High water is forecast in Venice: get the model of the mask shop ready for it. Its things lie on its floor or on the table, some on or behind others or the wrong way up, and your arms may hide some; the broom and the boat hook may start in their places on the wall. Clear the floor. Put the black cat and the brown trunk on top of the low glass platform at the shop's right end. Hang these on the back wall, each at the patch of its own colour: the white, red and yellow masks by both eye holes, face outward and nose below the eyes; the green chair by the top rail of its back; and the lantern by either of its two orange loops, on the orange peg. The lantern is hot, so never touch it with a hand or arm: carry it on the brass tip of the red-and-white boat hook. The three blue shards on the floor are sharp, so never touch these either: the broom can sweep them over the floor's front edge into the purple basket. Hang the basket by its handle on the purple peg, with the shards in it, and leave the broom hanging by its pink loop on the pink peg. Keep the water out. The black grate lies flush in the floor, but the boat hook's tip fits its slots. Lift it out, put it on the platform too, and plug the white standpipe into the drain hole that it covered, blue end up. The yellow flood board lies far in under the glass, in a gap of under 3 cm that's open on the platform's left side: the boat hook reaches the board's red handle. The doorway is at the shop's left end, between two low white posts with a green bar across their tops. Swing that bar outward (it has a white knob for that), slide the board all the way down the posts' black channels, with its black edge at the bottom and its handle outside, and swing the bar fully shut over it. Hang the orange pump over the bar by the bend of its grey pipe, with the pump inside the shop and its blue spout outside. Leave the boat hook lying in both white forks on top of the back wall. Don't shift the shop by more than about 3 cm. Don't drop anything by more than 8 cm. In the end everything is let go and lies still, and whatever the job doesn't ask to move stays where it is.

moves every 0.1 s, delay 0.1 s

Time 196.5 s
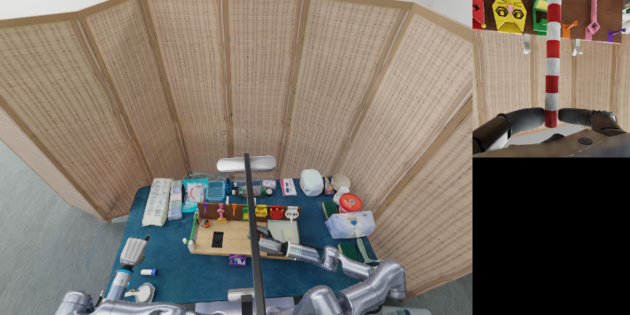C546 R518725367473525593404499473012e620697301 L393749355507590543521456587063e388673285

R502498505505504497493
R501499503503502498493
hold
hold
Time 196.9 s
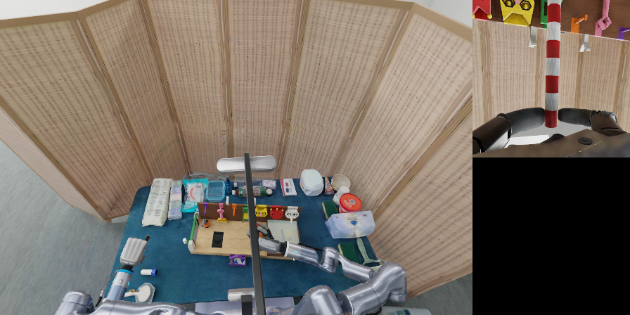C546 R519725368478521595403504476012e620698300 L393749355507590543521456587063e388673285

hold
R501498502500498498493
R501498504500497496493
R503498507501498497493
R505499508
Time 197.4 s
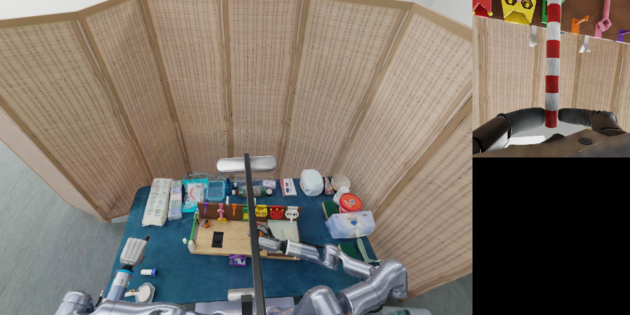C546 R519725369476522595404507474012e620695302 L393749355507590543521456587063e388673285

R506500509
R506500509
R506500509
R505499509
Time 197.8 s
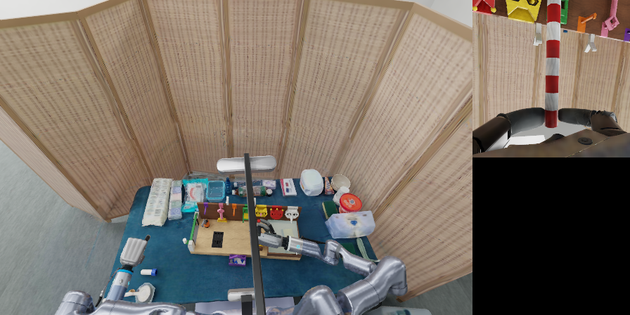C546 R521724373476521595404507474012e619694304 L393749355507590543521456587063e388673285

R503496505
R501493501
R500491500
R500491500
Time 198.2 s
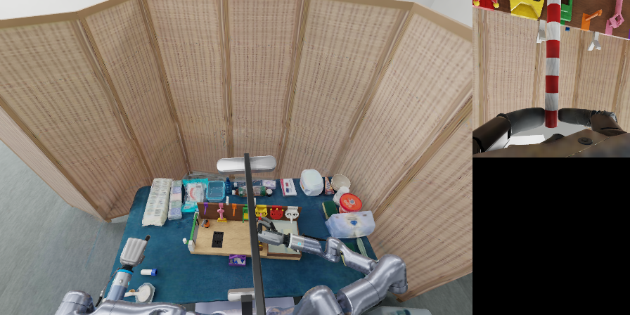C546 R522723374476521595404508474012e619692304 L393749355507590543521456587063e388673285

R500489501
R500487501
R500486501
R500486500
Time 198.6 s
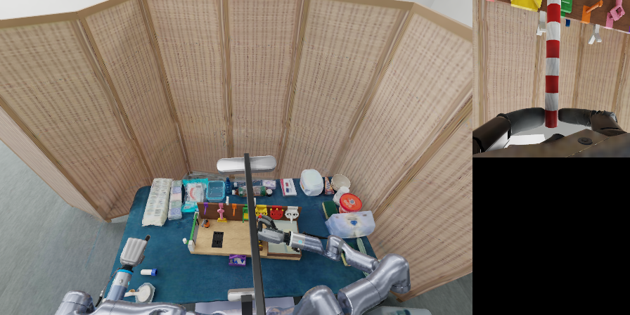C546 R522718375476521595404508474012e620688304 L393749355507590543521456587063e388673285

R500485500500499499493
R499484501
R491481505500494498493
R483480509500490497493
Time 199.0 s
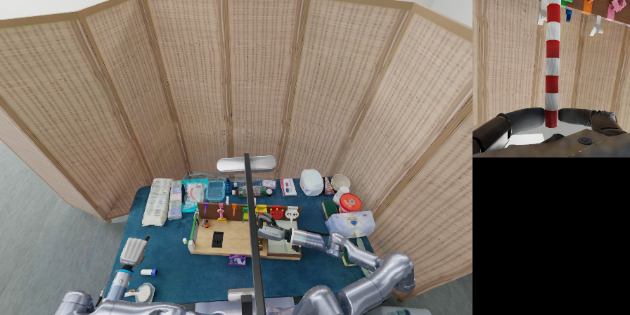C546 R522712375474522594404509472012e619683305 L393749355507590543521456587063e388673285

R478483513502490496493
R474488513501490497493
R471492513500489498493
R470494513500489499493
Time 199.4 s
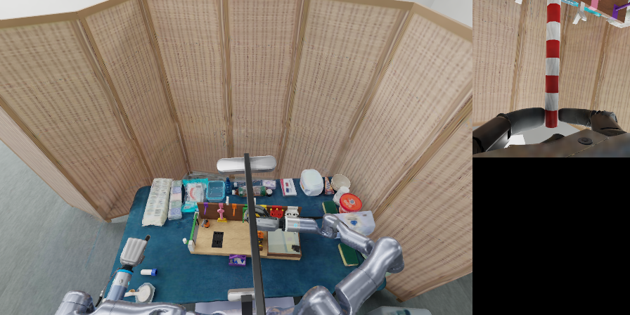C546 R512706380462524589410512458012e612677316 L393749355507590543521456587063e388673285

R470497513501489500493
R472498511501490501493
R482500506500493501493
R485501505500494501493
